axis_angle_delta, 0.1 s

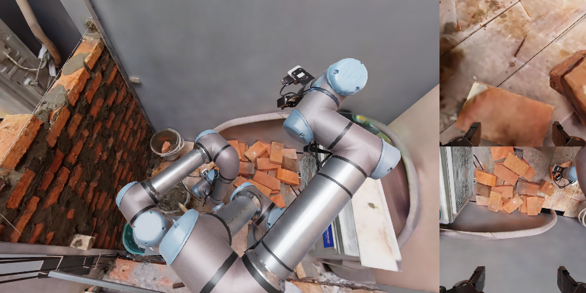R 372 -292 1044, 50 -1 -87, -1 100 -1, 88. L 404 57 125, 16 11 -98, 64 -77 2, 88. Camera -108 -19 1615, 49 0 -87, -2 -100 -1

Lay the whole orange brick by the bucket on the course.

right gripper: 8.8
left position: -6.8 -2.2 -5.1; rotation: 0.02 0.09 -1.00 19.1
